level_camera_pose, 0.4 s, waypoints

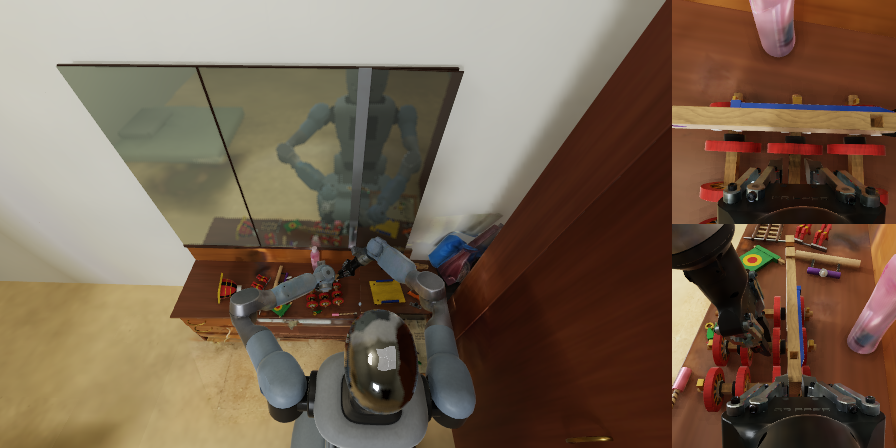R 7 1247 721, -63 77 -8, -14 -1 99, 14. L -66 1306 674, -4 97 26, 99 0 15, 24. Camera 1340, 0 75 66, 100 0 0
R502812430437577492486499599014 L483827419496597526599500515024

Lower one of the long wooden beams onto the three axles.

R501813430437578492486499599000 L480812414496597526599501515025
